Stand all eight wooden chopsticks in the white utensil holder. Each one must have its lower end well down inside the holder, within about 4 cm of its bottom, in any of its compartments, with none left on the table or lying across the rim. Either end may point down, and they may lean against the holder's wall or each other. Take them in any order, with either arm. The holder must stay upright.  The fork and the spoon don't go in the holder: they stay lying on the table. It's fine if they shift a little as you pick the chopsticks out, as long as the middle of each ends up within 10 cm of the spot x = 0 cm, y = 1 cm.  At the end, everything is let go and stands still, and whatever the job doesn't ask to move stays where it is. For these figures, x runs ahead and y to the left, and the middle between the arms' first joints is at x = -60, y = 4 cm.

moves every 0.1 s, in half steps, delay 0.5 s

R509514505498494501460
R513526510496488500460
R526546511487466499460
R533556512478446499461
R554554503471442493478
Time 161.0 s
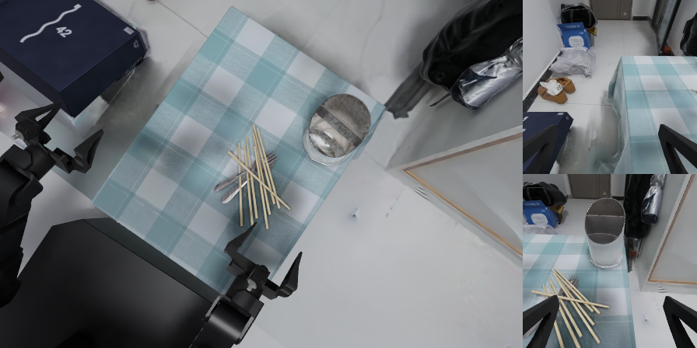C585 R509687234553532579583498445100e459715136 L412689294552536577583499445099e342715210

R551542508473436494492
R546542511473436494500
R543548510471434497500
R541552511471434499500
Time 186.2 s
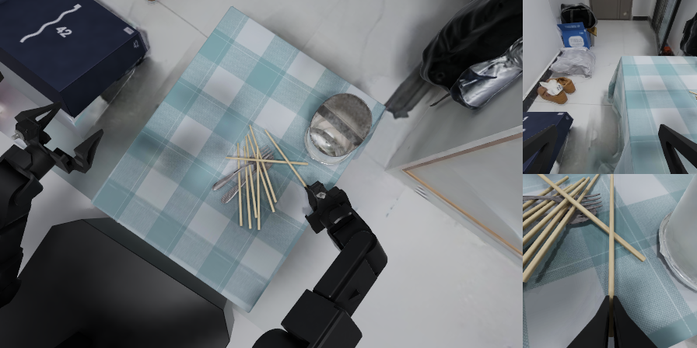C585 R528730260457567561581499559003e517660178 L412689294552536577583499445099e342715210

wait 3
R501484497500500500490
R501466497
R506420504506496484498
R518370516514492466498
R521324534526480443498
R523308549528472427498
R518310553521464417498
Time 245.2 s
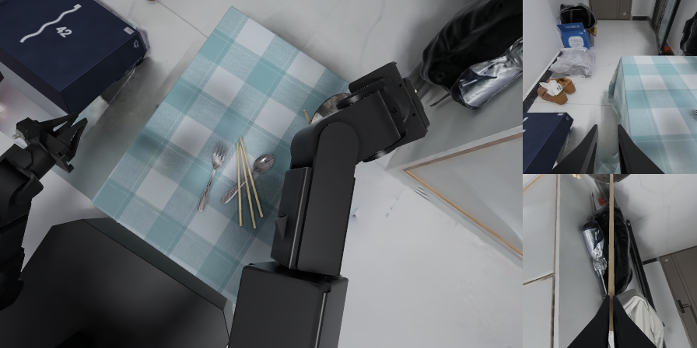C585 R555639289554573541455484588003e501593201 L412690295552536577583500444019e343716209

R484540509
R484540509
R482542510
R484544509
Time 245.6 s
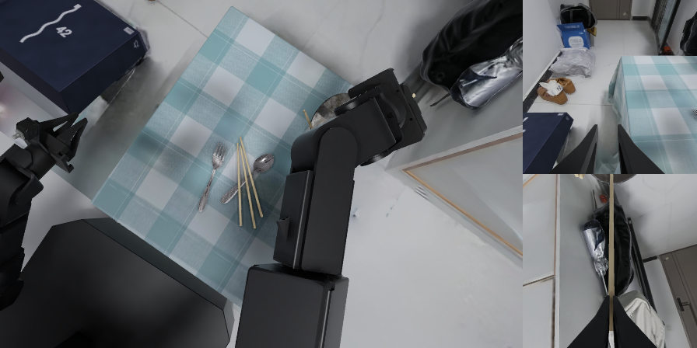C585 R556644288556572541455485588003e503595200 L412690295552536577583500444019e343716209

R481560510
R478574514
R472596516501498506498
R471606519
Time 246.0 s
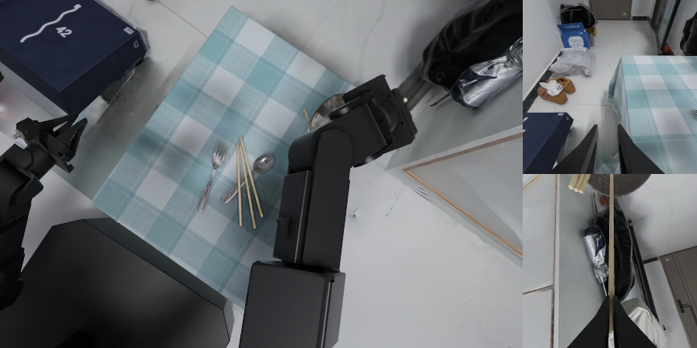C585 R556651289556572541455485588003e504599201 L412690295552536577583500444019e343716209

R472600521
R473586523
R476554521
R481532517
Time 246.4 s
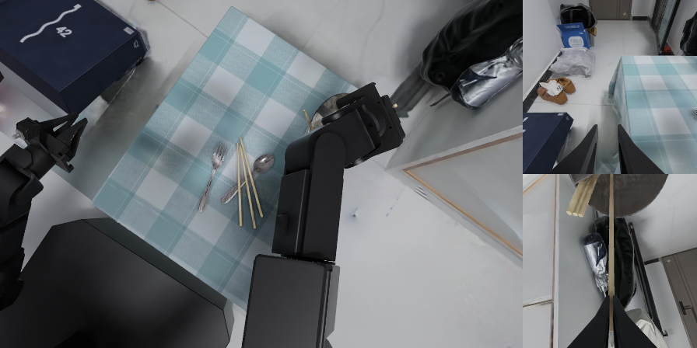C585 R555662289557571541455485588003e505606202 L412690295552536577583500444019e343716209

R486510513
R486500513
R484500513
R484500513
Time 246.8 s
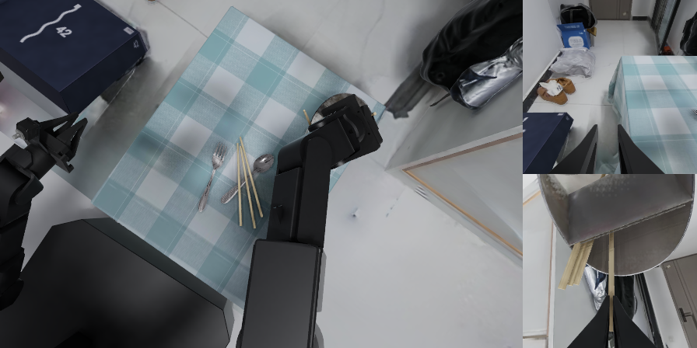C585 R552681291555572541455485588003e505616205 L412690295552536577583500444019e343716209

R484500513
R487500510
R493500505
hold
